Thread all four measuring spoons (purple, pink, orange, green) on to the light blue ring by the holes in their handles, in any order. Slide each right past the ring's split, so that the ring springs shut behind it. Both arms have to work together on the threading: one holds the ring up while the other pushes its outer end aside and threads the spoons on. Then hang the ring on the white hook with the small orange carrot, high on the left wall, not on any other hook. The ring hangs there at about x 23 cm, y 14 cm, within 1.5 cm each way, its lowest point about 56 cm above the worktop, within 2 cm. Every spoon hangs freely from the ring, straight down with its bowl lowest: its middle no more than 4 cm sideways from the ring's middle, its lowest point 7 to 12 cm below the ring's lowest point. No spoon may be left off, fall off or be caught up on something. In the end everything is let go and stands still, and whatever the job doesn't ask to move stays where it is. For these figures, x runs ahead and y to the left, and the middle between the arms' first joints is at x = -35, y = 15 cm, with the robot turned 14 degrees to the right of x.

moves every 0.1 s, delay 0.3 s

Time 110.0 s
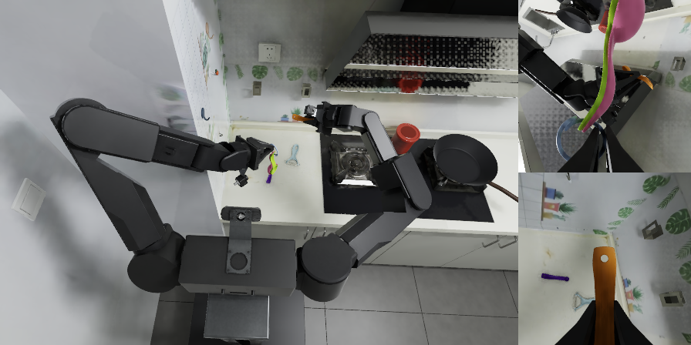C559 R542706426437562546517453587015e616696347 L513686381579540547440534572006e422613341

R498481464501490495500
R498485467500491496500
R499492477500494497500
R499491478501495497500
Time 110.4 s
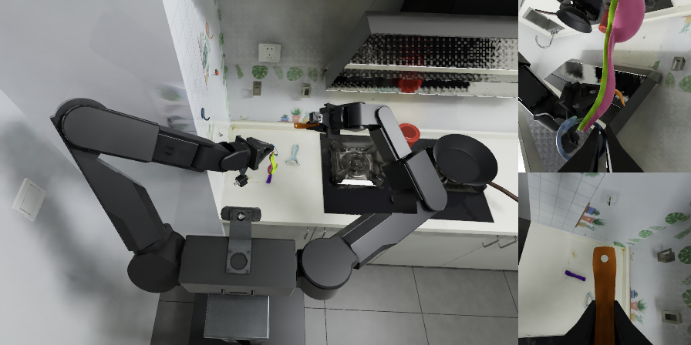C559 R541693407433567531495453588015e620686342 L513686381579540547440534572006e422613341

R496490470499492497500
R496486466500491497500e503489492
R494489471501494497500e502492494
R491494476501496498500
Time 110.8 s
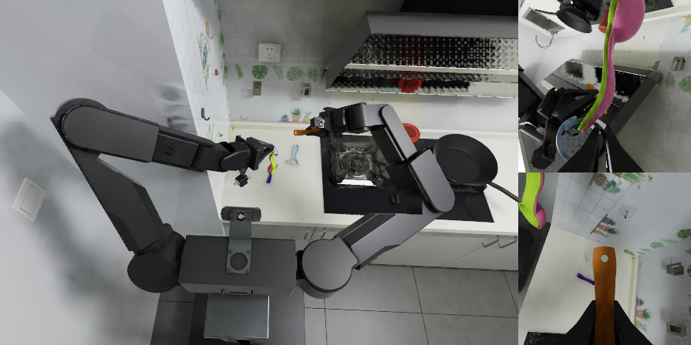C559 R539688396431569522484456588015e621681340 L513686381579540547440534572006e422613341

R491495478500496499500
R495497484501497498500
R495500489
R494500490
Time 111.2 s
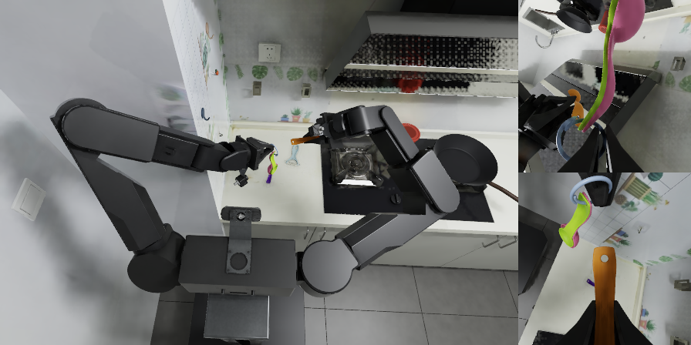C559 R535685387431570517477456587015e621678338 L513686381579540547440534572006e422613341

R494501490
R494501491
R494500492
R494500492
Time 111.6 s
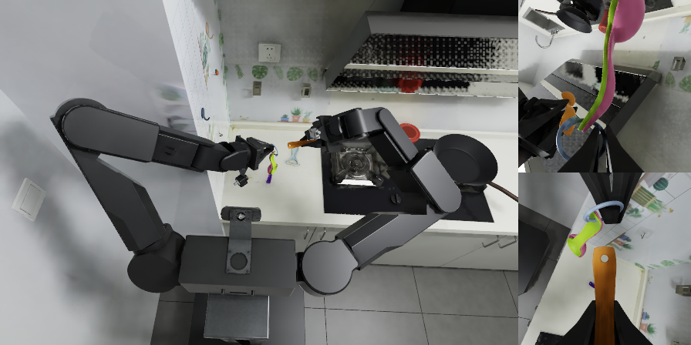C559 R533684384432571517476456587015e621677338 L513686381579540547440534572006e422613341

R493500492
R495500493
R497501495
R498501497
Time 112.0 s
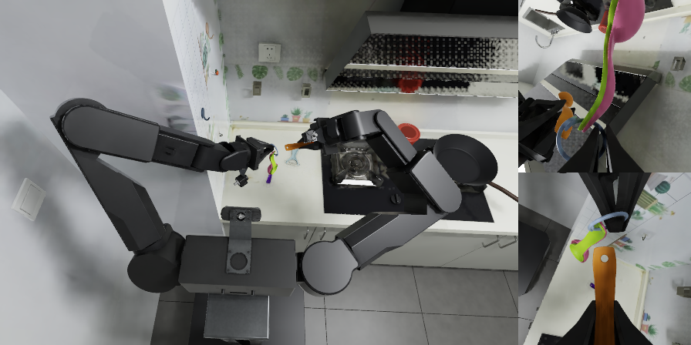C559 R531684382432571517476457587015e621677338 L513686381579540547440534572006e422613341

R498501498
R499501498
R499501498
R499501498
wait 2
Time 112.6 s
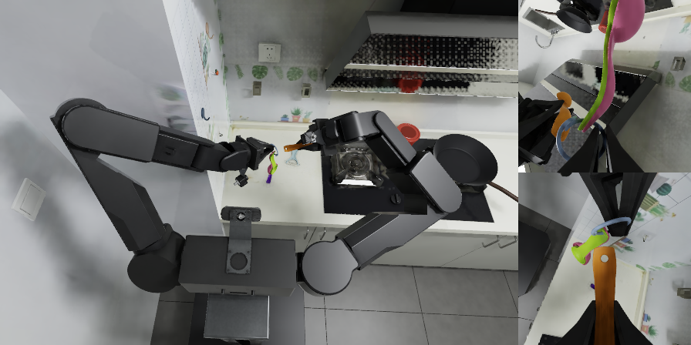C559 R531684381432571517476456587015e621676338 L513686381579540547440534572006e422613341

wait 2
R498501499500499500490
R496502499
R493503499
R491505498
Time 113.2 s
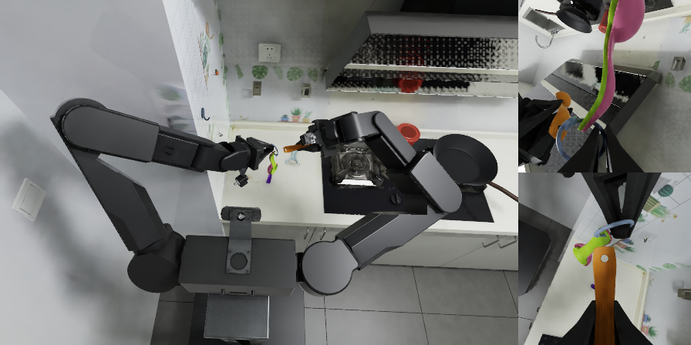C559 R530684381432572516475456586015e621676338 L513686381579540547440534572006e422613341

R492504497
R492503496
R492501496
R492502495
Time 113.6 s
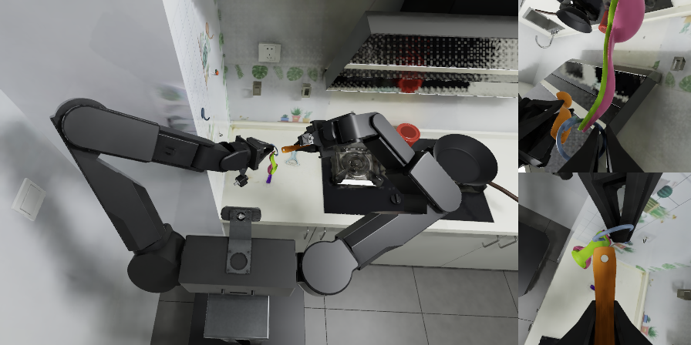C559 R528684380432571517475456586014e621676338 L513686381579540547440534572006e422613341

R492502495
R491502495
R492502497
R495503498
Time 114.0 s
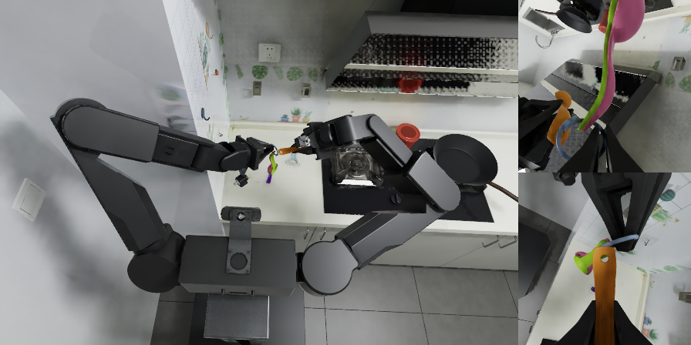C559 R526685379432571517476456587014e620676339 L513686381579540547440534572006e422613341

R497502500
R497501500
R497501500
R497501500
